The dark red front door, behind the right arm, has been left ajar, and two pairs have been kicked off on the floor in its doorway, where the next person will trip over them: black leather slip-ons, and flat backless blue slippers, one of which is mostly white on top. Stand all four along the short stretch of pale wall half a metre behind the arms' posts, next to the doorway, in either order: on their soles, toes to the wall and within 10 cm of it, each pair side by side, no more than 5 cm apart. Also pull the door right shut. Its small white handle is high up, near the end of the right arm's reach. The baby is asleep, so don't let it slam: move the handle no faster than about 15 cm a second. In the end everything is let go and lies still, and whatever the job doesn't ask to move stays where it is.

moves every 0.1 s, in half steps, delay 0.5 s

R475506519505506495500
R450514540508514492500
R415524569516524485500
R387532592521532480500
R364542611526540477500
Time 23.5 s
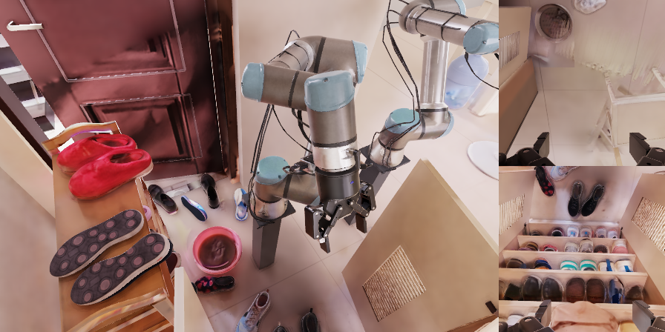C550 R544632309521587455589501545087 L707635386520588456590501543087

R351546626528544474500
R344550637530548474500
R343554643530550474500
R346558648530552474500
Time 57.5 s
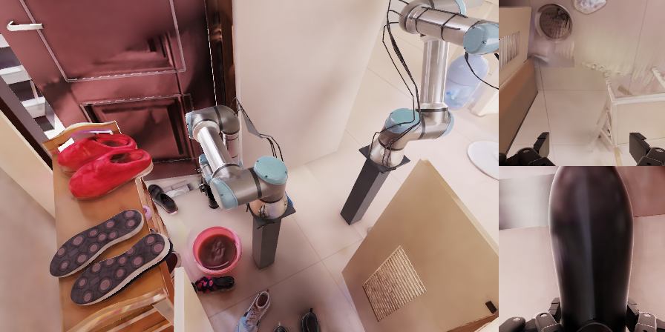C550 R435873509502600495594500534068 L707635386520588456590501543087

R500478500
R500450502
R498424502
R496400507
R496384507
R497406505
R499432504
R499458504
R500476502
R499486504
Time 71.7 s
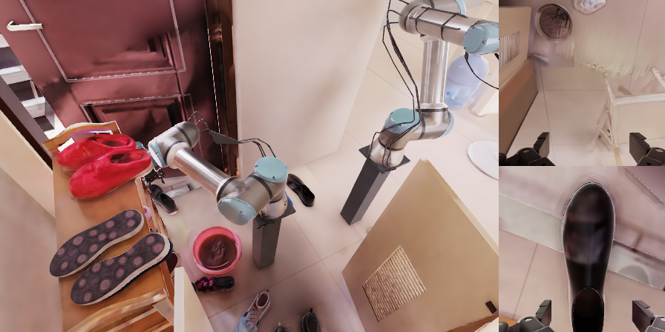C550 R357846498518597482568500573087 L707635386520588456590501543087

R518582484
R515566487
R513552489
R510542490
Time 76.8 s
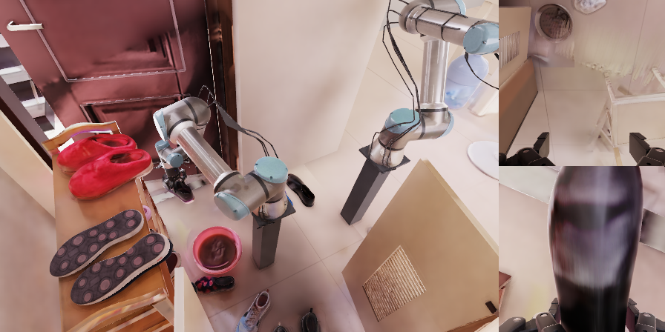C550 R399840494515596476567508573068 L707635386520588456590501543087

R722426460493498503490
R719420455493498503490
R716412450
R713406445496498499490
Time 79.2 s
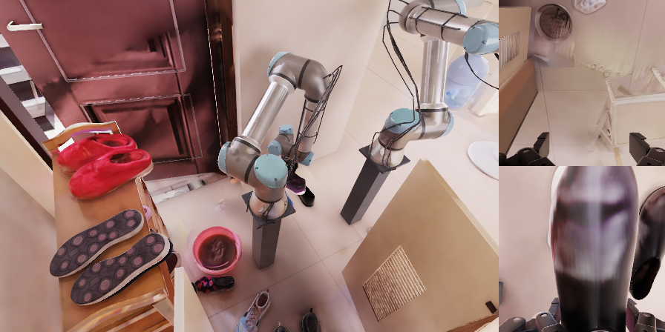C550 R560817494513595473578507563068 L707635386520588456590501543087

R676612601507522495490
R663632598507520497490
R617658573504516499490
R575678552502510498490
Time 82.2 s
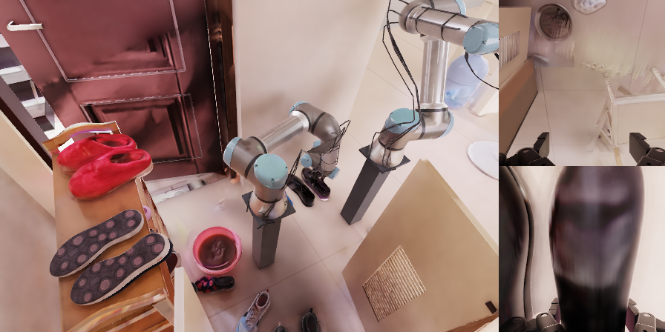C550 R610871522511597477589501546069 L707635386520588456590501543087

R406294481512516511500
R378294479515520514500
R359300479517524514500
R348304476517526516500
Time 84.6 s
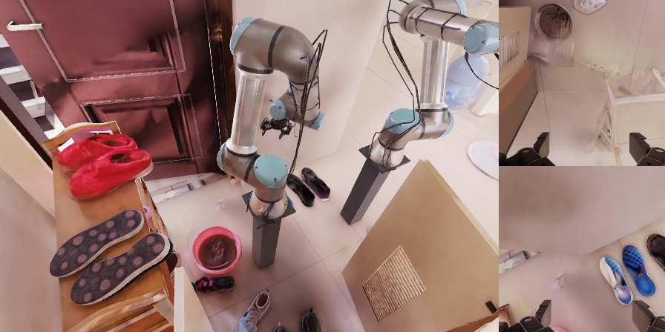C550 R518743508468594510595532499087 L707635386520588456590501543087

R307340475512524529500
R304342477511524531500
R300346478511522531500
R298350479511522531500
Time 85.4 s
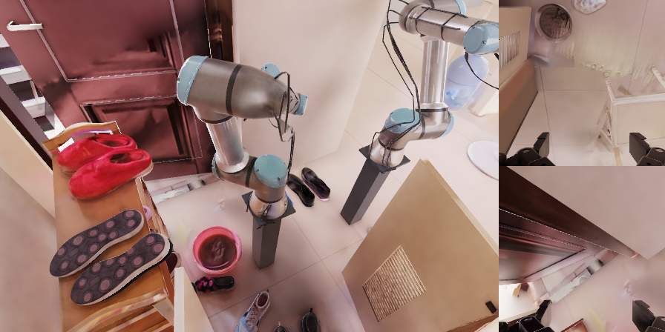C550 R474703502451583527583554483087 L707635386520588456590501543087

R283364490513518536500
R283366490513518536500
R282366492513518536500
R280368494513518536500
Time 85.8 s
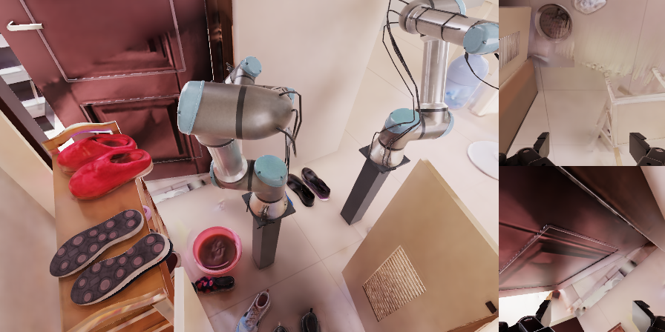C550 R450686501444575535574564479087 L707635386520588456590501543087

R280368496513516536500
R280370496512516538500
R279370498512514538500
R279372498512514538500
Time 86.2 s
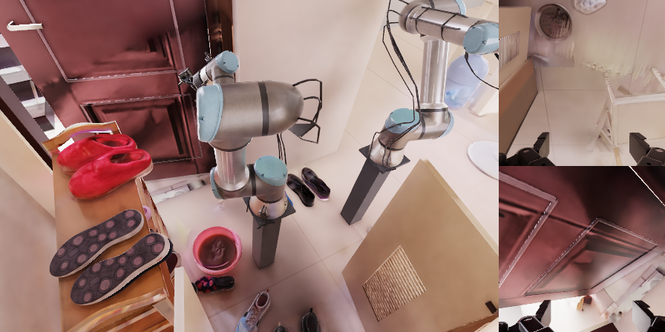C550 R424670500438565543562575478087 L707635386520588456590501543087

R279374500510514537500
R277374499510514537500
R276376501510512537500
R276376501510512537500
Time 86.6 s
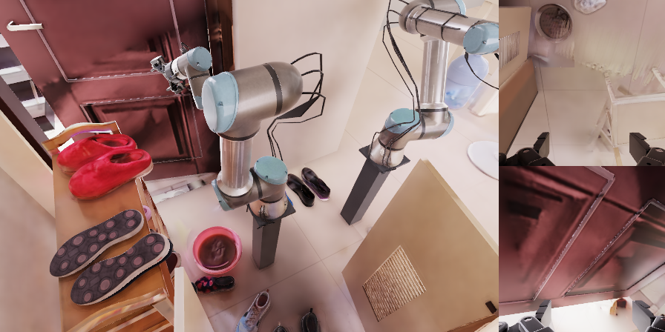C550 R398655500433553551550584478087 L707635386520588456590501543087

R277378505510510537500
R277380507510510537500
R278386514510508537500
R277390518510508537500
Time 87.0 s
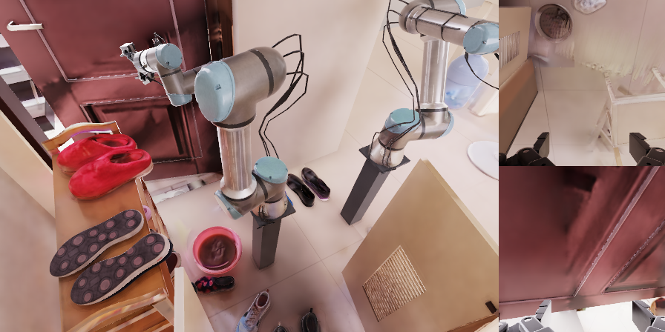C550 R372640501429540557535591479087 L707635386520588456590501543087

R287404526509506533500
R300416533508506528500
R329440540505504522500
R355460545502502517500
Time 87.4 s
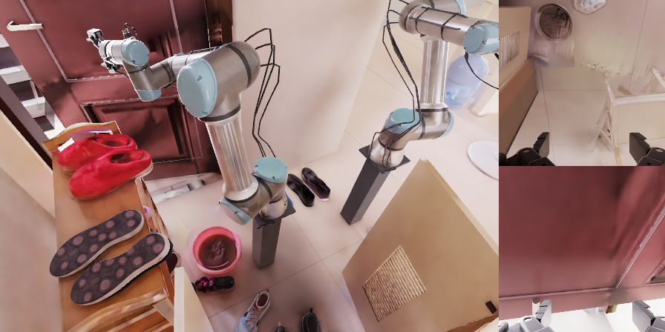C550 R345625502426527562520596482087 L707635386520588456590501543087

R398476536502502511500
R435488524501500506500
R464494514
R482498506
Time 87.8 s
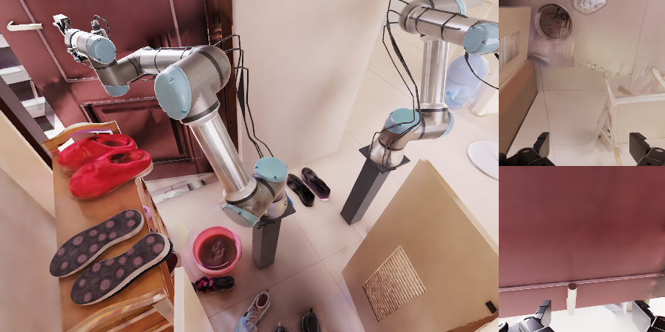C550 R320614505425515565507599485087 L707635386520588456590501543087

R491500502
R496500501
hold
hold
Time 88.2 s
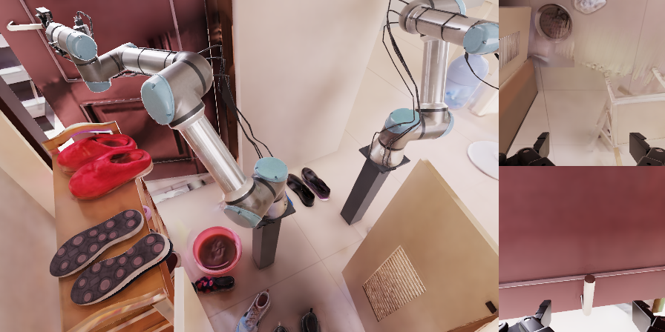C550 R308611510425511565503599486087 L707635386520588456590501543087

hold
hold
R476506517500500500491
R449510536500498500491
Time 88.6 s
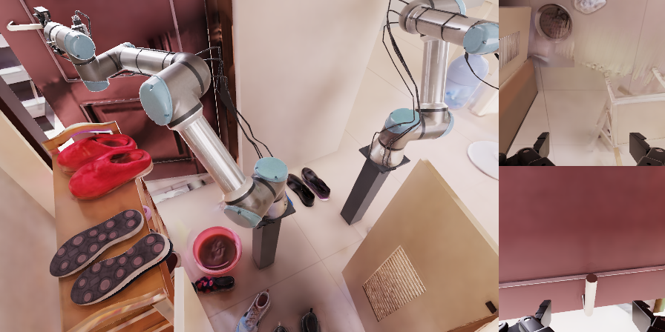C550 R307611510425511565502599486087 L707635386520588456590501543087

R424514557500498500480
R408518572500498500480
R412516571500498500475
R422516566500500500477
R439512554500500500474
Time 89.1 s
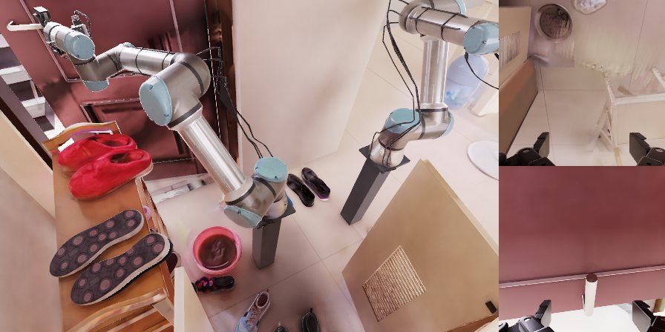C550 R306611511425511565502599486087 L707635386520588456590501543087

R452510542500500500476
R469506530500500500481
R481504520500500500484
R489502512500500500460
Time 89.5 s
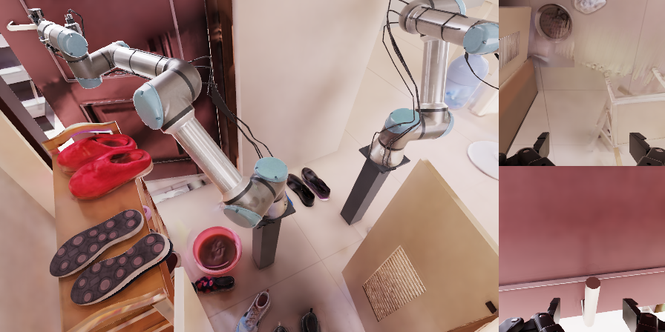C550 R295613519424511564502599486067 L707635386520588456590501543087

R496500507500500500460
R499500506500500500460
R501500504500500500460
R502500502500500500473
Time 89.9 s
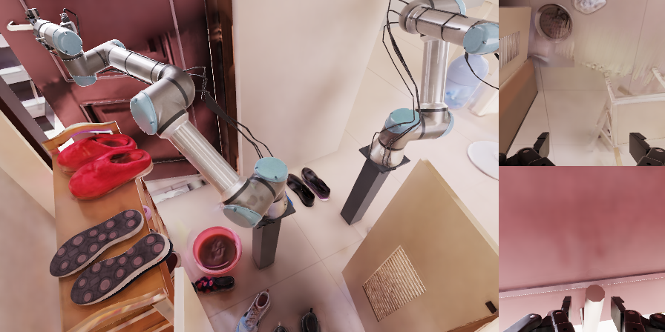C550 R289614523424511564502599486043 L707635386520588456590501543087

R502500502500500500478
R502500502500500500478
R502500502500502500478
hold
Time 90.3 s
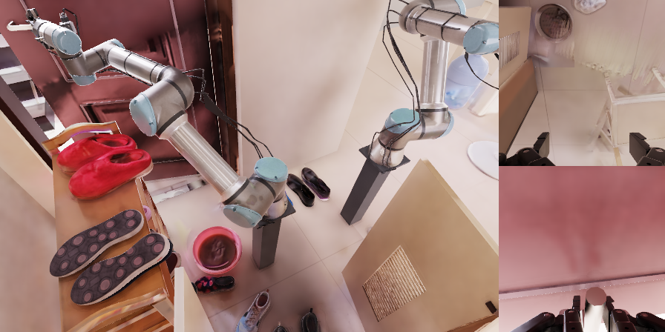C550 R289614524424511564502599486021 L707635386520588456590501543087

hold
hold
hold
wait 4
R504500491500498500490
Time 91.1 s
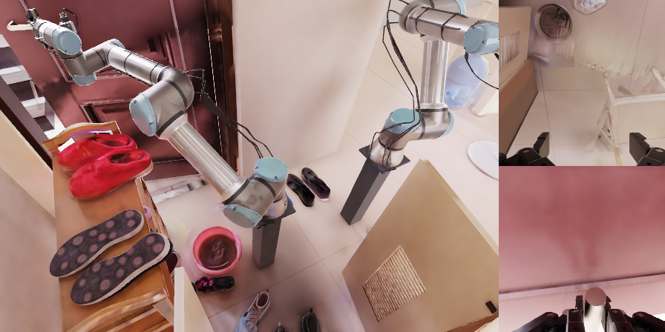C550 R289614524424511564502599486021 L707635386520588456590501543087

R507500479
R510500463500494500490
R513500450500492500490
R518500438500490500490
R520500431500488500490
R522500427500486498490
R523500425500486498490
R525500426500486498490
R527500424500486500490
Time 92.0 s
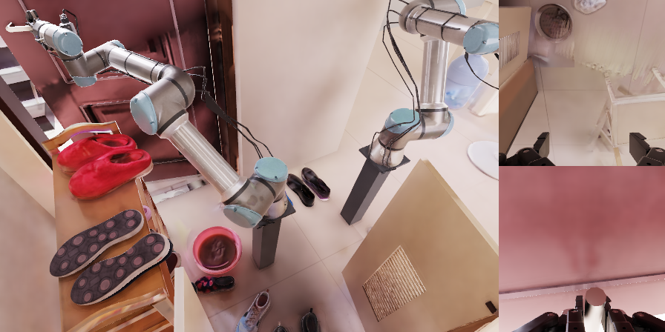C550 R290614520422511562502599486021 L707635386520588456590501543087

R527500424500486500490
R529500425500488500490
R531500425500488500490
R531498427500488500490
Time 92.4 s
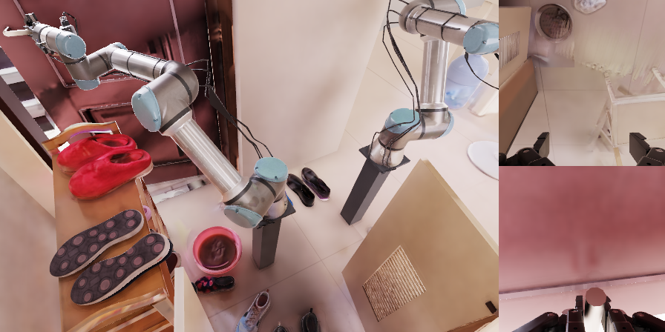C550 R292614511419511557504599486021 L707635386520588456590501543087

R533498427500488500490
R533498427500486500490
R532498431500488500490
R531498435500488500490
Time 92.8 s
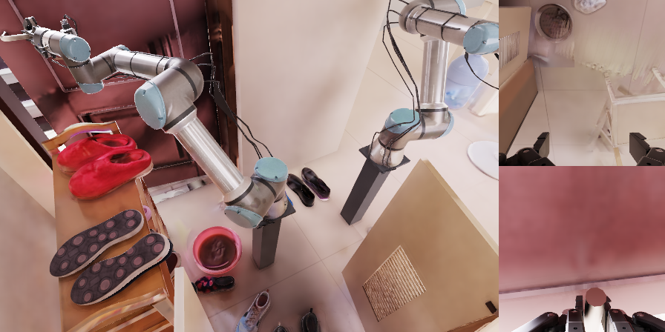C550 R295614502416511553504599487021 L707635386520588456590501543087

R529498445500490500490
R525498452500492500490
R521498460500492500490
R520498466500494500490
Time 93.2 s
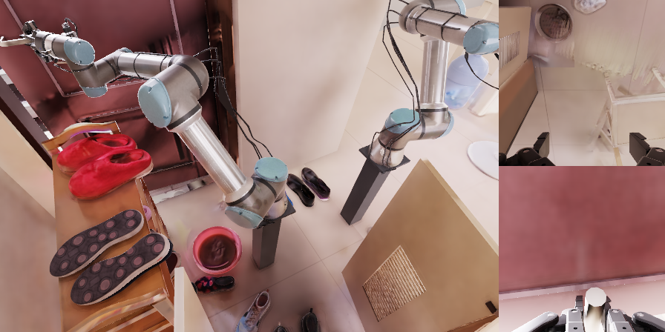C550 R299614493413511548505599487021 L707635386520588456590501543087

R516498475
R512498484
R508498492
R505498495
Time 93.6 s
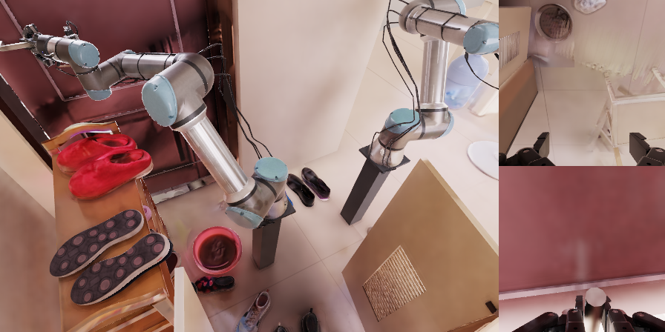C550 R302614487411511544506599487021 L707635386520588456590501543087

R504498499
hold
hold
hold
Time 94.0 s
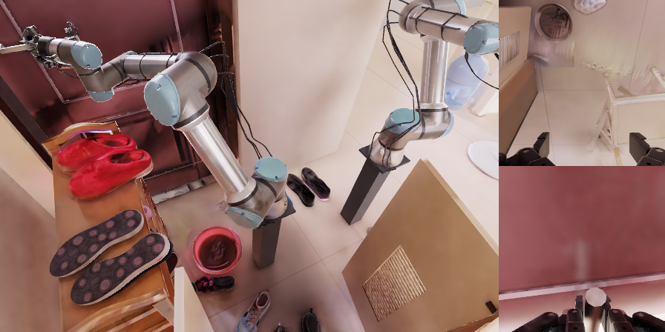C550 R303614484410511542506599487021 L707635386520588456590501543087

R502498498
R505498497
R505498495
R505498495
R506498493
R506498493500498500490
R506498493
R505498495
R505498495
R506498493
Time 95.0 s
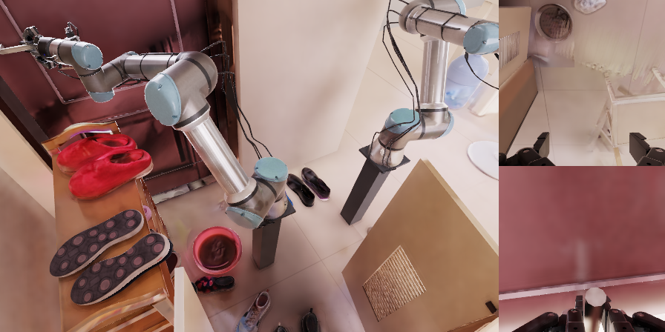C550 R304614483410511542506599487021 L707635386520588456590501543087

R506498493
R506498493
R506498493
R506498493
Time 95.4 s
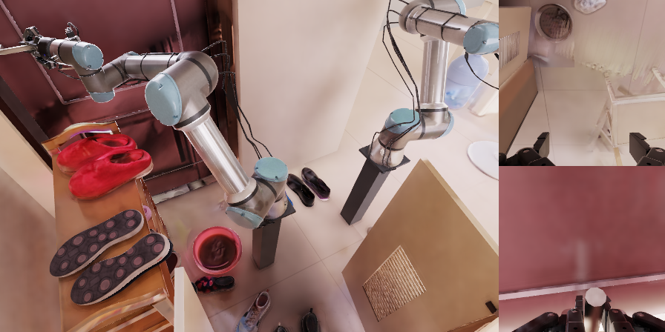C550 R304614482410511541506599487021 L707635386520588456590501543087

R506498493
R505498495
R505498495500498500490
R506498493
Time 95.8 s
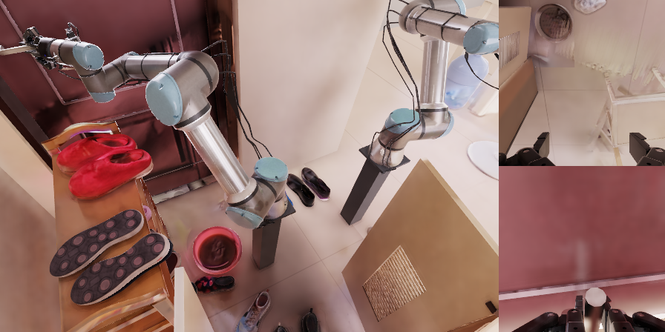C550 R304614482409511541506599487021 L707635386520588456590501543087

R506498493
R505498495
R505498495
R500500500
